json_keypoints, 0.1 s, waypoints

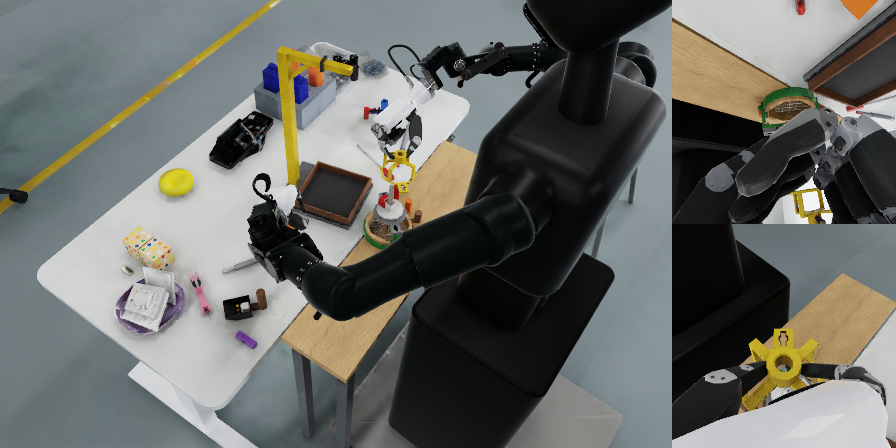R 323 -18 245, -59 55 -59, 68 74 1, 25, tips -15 121 192, -16 173 200, -26 128 150, -48 134 143, -69 139 137. L 421 196 158, -35 -62 -70, 80 -59 11, 21, tips 57 134 191, 60 178 201, 60 135 146, 80 139 136, 101 145 128. Camera -145 775 1143, 40 -48 -78, -77 -64 0
{"right": {"points": [394.1, -84.0, 316.3, 308.3, -34.9, 244.8, 338.7, -1.7, 245.2], "thumb": [-14.7, 121.1, 191.5], "index": [-16.1, 173.4, 200.3], "middle": [-26.3, 127.5, 149.7], "ring": [-47.7, 133.9, 143.5], "little": [-68.8, 139.3, 137.3]}, "left": {"points": [463.3, 270.5, 242.6, 437.3, 184.2, 160.7, 404.4, 208.4, 156.0], "thumb": [57.3, 134.3, 191.0], "index": [60.1, 178.4, 200.6], "middle": [59.8, 135.4, 146.1], "ring": [79.7, 139.3, 136.2], "little": [100.6, 144.6, 128.3]}}

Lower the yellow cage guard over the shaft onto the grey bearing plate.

{"right": {"points": [392.2, -73.0, 315.3, 315.3, -14.5, 243.4, 328.8, 0.2, 243.7], "thumb": [-14.7, 120.8, 191.6]}, "left": {"points": [463.7, 269.9, 242.6, 438.6, 182.9, 160.9, 403.7, 208.6, 155.9], "thumb": [57.3, 134.5, 191.0], "index": [60.1, 178.3, 200.6]}}
